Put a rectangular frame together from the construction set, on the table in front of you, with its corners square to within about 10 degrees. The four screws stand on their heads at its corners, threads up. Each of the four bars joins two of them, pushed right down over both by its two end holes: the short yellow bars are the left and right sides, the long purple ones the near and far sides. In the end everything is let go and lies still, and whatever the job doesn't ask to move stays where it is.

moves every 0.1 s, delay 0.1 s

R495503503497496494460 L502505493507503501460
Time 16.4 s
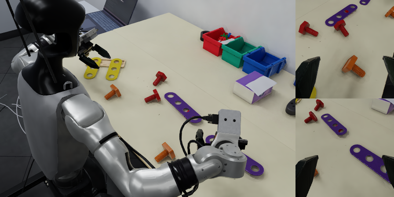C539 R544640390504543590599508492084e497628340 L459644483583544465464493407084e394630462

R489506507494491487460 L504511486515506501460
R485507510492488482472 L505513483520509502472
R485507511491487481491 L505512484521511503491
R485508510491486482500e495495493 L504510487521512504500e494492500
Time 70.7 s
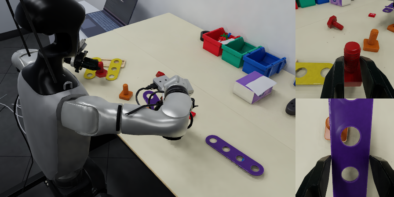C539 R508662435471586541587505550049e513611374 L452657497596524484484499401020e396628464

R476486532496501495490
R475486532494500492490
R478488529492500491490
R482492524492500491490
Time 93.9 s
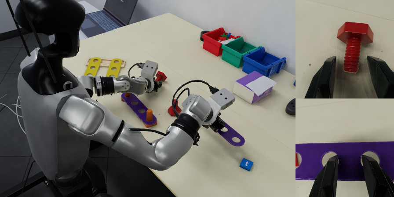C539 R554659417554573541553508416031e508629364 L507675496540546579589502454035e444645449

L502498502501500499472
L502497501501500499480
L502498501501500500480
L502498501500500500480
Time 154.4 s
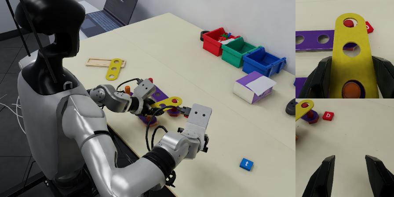C539 R533649396530558576592504461040e489616330 L509664443574550545552501414051e435654436

L497503498
L500502495
L503502498
L504502500
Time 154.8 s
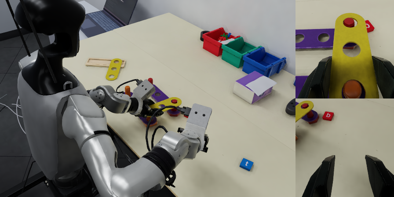C539 R533649396530558576592504461040e489616330 L508665443574550545552501414051e435655436

L501502503
L498501505
L496501502
L495500499
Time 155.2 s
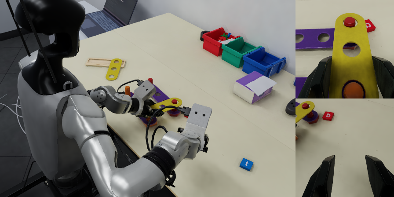C539 R533649396530558576592504461040e489616330 L508665444574550546552502415051e435654437

L498501495
L501501494
L502502497
L503503501
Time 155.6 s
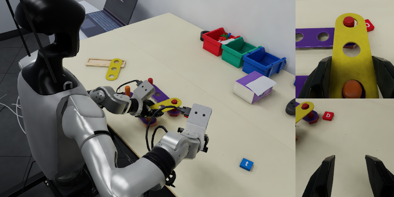C539 R533649396530558576592504461040e489616330 L508665443574550545552501415051e435655436

L501502503
L498502504
L496503502
L495502498
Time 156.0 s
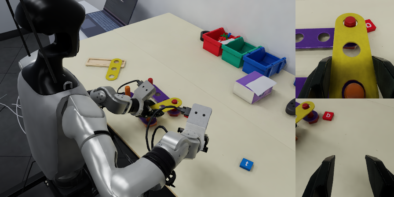C539 R533649396530558576592504461040e489616330 L509666444574550546552501415051e435655437

L497502495
L500502494
L503502498
L504502500
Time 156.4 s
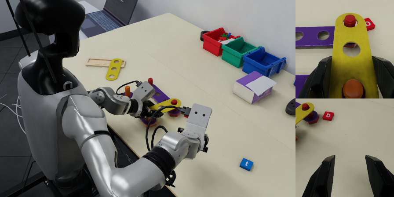C539 R533649396530558576592504461040e489616330 L508666443574550545552501415051e434655436

L501505501
L499506501
L498505501
L498507499
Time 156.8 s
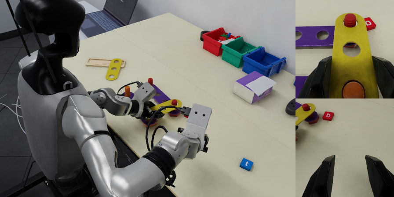C539 R533649396530558576592504461040e489616330 L509667444574550545552501415051e434655436

L498508499
L498509500
L498509500
L499509500
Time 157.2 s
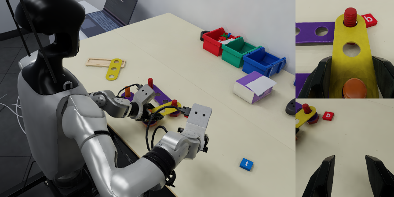C539 R533649396530558576592504461040e489616330 L508670443574550545552501414051e433655436

L499510500
L499508500
L498508500
L498508500
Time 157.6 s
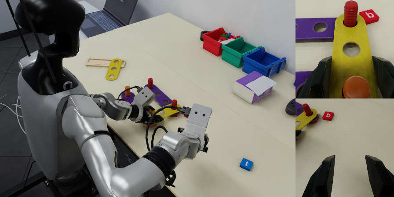C539 R533649396530558576592504461040e489616330 L508672443574550545552501414051e432655436

L498508500
L498510499
L497511499
L500500500500500500490
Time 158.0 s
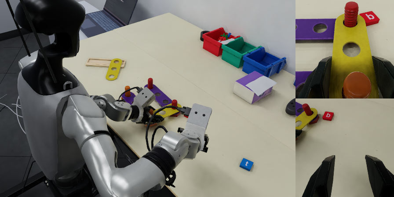C539 R533649396530558576592504461040e489616330 L509672444575548546553500415051e432655436

L500500500
hold
hold
hold
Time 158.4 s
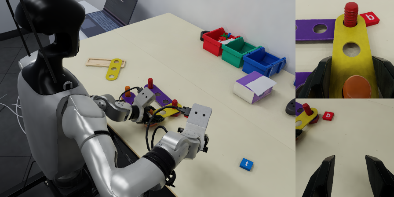C539 R534649396530558576592504461040e489616330 L509672444575548546552500415051e432655436

hold
L499501499500500500522
L499501499500500500522
L499500500500500500519
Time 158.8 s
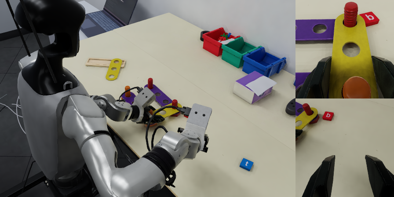C539 R534649396530558576592504461040e489616330 L509672444575548546552500415061e432655436

L499500500
L499490499
L499480500
L494465507502500497500
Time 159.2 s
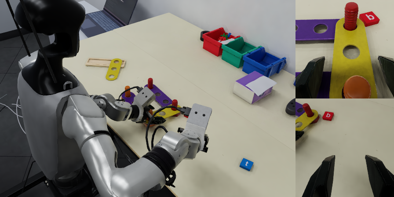C539 R534649396530558576592504461040e489616330 L509671444574548546552501415071e432655437

L488456515505499494500
L480466525508498491500
L477479530510498489500
L475490532510497488500
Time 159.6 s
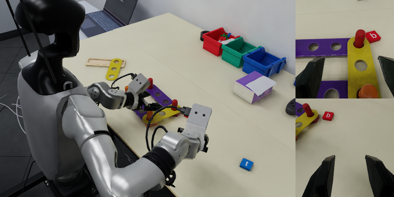C539 R534649396530558576592504461040e489616330 L504660450576541550554503416071e430655440

L476490531509497487500
L476491531507496487500
L476491533507495487500
L484491524505495490500
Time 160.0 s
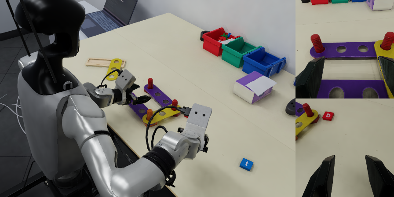C539 R534649396530558576592504461040e489616330 L495659461578527556557505418071e416654446

L484492526503494492500
L480496530501492493500
L474498537501490493500e476496495
L482496527501492494500
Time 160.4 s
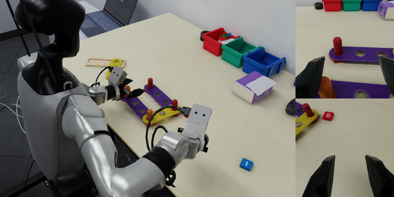C539 R534649396530558576592504461040e489616330 L489658470576519562563501422071e408652446

L481496529500490496500
L479498532498488498500
L474502537495486498500
L473503539493484500500
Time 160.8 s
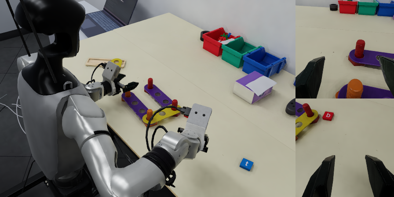C539 R534649396530558576592504461040e489616330 L482658479569518570571497430071e404652445

L473504540491482502500
L479503530493486503500
L480504529493486504500
L478505531492484505500
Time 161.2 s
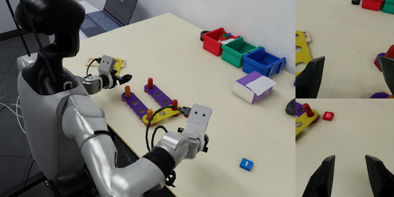C539 R534649396530558576592504461040e489616330 L475660490556526579583492444071e404651446

L476506535490481507500
L476507534489480507500
L483505522492486505500
L483506520493487505500
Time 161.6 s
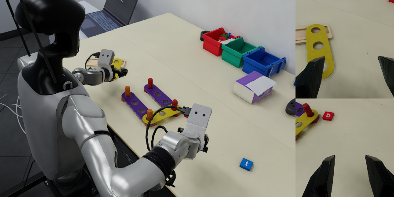C539 R534649396530558576592504461040e489616330 L469661500538538584592492462071e408651449

L484505519493488506500
L485504521493487506500
L488503514496491504500
L489504512497493503500
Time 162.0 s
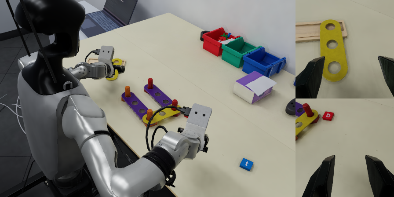C539 R534649396530558576592504461040e489616330 L465663505525547585597495475071e412650452

L490503511497493503500
L491503512497493503500
L491502511498493503500
L492502511498494503500e508501500
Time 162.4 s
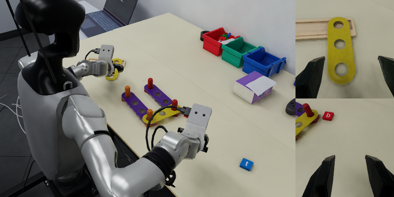C539 R534649396530558576592504461040e489616330 L463665508516551584598499482071e414650453

L493500509499495502500e508501500
L492500510499495502500
L491499511500495502500
L494498508500496501500
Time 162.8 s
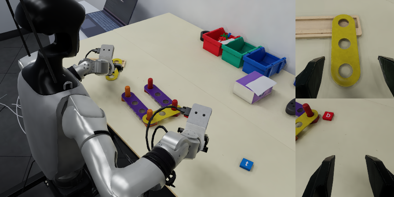C539 R534649396530558576592504461040e489616330 L462666510512554583599500486071e416650453

L496498505501497501500
L497497504
L498497504
L497496504
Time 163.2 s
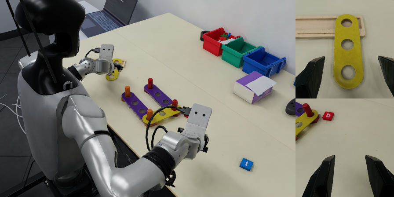C539 R534649396530558576592504461040e489616330 L461667510510555583599501488071e417650453

L497496504
L498496503
L498496503
L498496503
L498496504
L498496503
L498497503
L498497503
L498497503
L498497503
L498497503
L498497502
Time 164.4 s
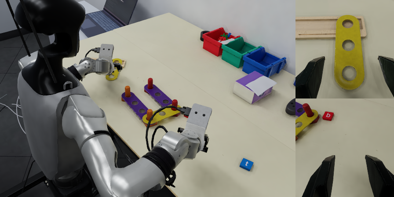C539 R534649396530558576592504461040e489616330 L460666511509555583599501488071e417650453

L499498502
L500498501
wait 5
L500511509
L501522516
L500526517
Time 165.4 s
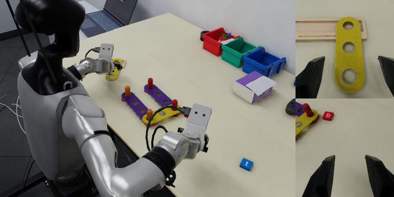C539 R534649396530558576592504461040e489616330 L460668514509554584599501489071e417650454

L500524513
L501518508
L502515505
L502509502499501500460
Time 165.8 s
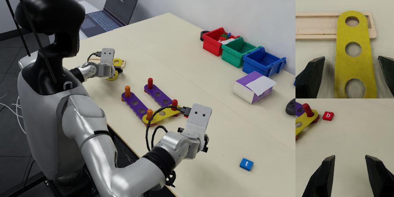C539 R534649396530558576592504461040e489616330 L460675518508554584599501490071e418649454

L502505500499501500460
L502502499499501500460
L501502499500501500460
L501502499500501500460
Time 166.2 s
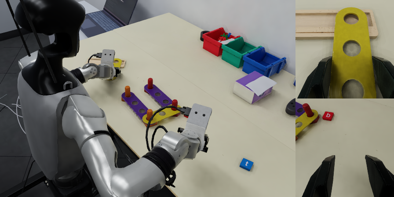C539 R534649396530558576592504461040e489616330 L460676518508554584599501489051e418649454

L501502499500501500460
L500495499
L500487499
L504477494498506500490
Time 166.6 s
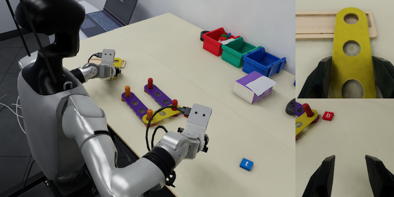C539 R534649396530558576592504461040e489616330 L460675518509553584599501489051e418649454

L509471489498513499490
L514476484498519499490
L514486480497522500490
L515492477496523500490
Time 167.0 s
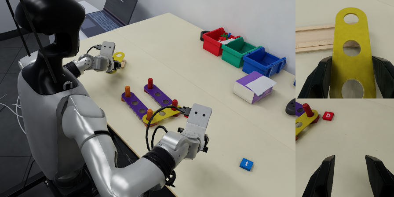C539 R534649396530558576592504461040e489616330 L463666515521554582597501475051e415647457

L516492476497524500490
L518492473497524500490
L518493471497524500490
L520493466496523500490
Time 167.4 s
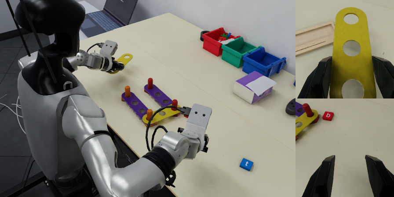C539 R534649396530558576592504461040e489616330 L470662506544556570584501446051e410644459

L521494463497523501490
L522495460497522502490
L523494459498521502490
L519496466497516502490
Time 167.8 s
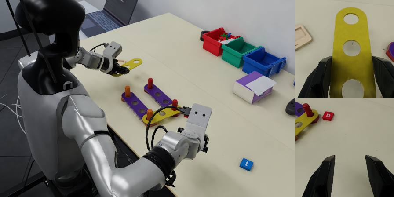C539 R534649396530558576592504461040e489616330 L476659496558557557570500429051e409642460

L516499469498513502490
L514501472498511502490
L514501473498510502490
L511501477497508502490
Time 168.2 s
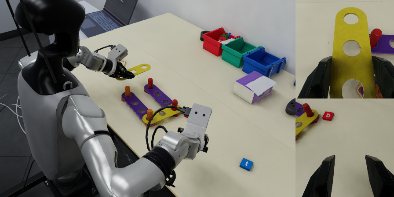C539 R534649396530558576592504461040e489616330 L482658486566559547558501419051e412642461

L509502481497507502490
L505503487498505501490
L505504489498503501490
L504504490
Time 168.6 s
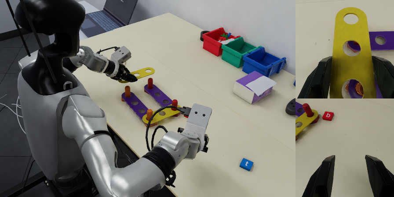C539 R534649396530558576592504461040e489616330 L485658481568560542552501415051e414642462

L505505490
L504504490
L505503491
L504502493
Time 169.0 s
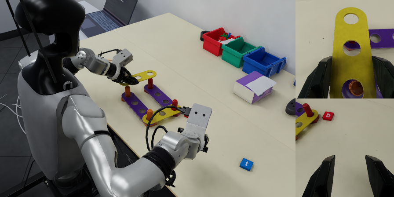C539 R534649396530558576592504461040e489616330 L486659478568561542552501414051e416643461

L504503493
L503502495
L502501497
hold
